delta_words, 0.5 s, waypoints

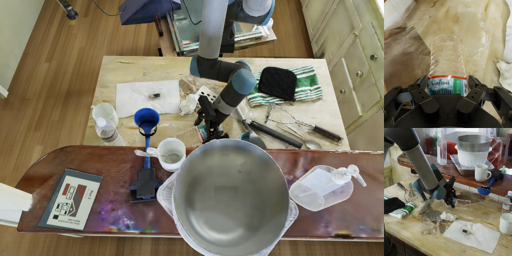R 30 903 433, -49 83 -27, -33 11 94, 84. Camera 935, 0 89 45, 100 0 0

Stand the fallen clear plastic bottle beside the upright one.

R down 6 tipaway 0 open 1
